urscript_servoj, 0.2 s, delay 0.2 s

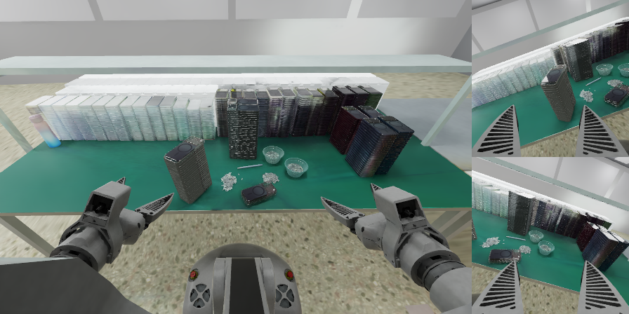R joints -156 6 6 -166 -20 -25 16, 107 -271 292, 92 -3 -40, 10 -95 30, 119. L joints 168 46 -24 -165 -25 20 34, 112 261 307, 93 0 -38, -13 -94 -32, 119. Base. Camera -225 26 688, 78 0 -63, 0 -100 0
servoj([-2.7150, 0.1098, 0.1012, -2.9031, -0.3449, -0.4301, 0.2754]) # right
rq_move(2) # right
servoj([2.9362, 0.7948, -0.4102, -2.8769, -0.4399, 0.3523, 0.6002]) # left
rq_move(2) # left
set_base([0.000, 0.000, 0.0000])

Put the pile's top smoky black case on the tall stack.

set_base([0.015, -0.012, 0.0000])
